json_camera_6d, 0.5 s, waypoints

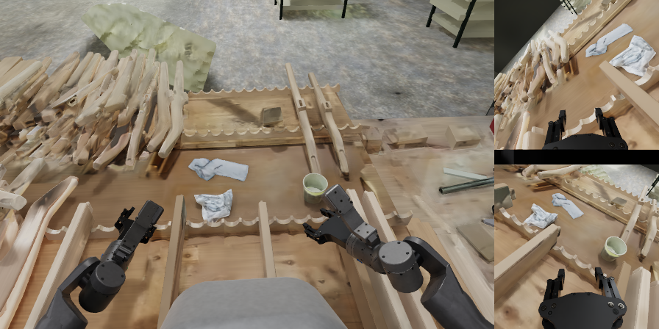R 171 137 833, -42 -19 89, 78 -57 25, 52. L -273 136 864, 1 -37 93, 80 56 21, 51. Camera 790, 0 -76 -65
{"right": {"position": [0.171, 0.137, 0.833], "rotation": [-0.461, -0.798, -0.388, 0.783, -0.571, 0.247], "gripper": 0.052}, "left": {"position": [-0.273, 0.136, 0.864], "rotation": [0.599, -0.743, -0.299, 0.801, 0.559, 0.214], "gripper": 0.051}}

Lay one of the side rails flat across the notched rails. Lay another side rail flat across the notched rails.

{"right": {"position": [0.120, 0.136, 0.829], "rotation": [-0.893, -0.317, -0.319, 0.303, -0.948, 0.096], "gripper": 0.047}, "left": {"position": [-0.243, 0.126, 0.876], "rotation": [0.955, -0.297, -0.018, 0.294, 0.932, 0.211], "gripper": 0.048}}
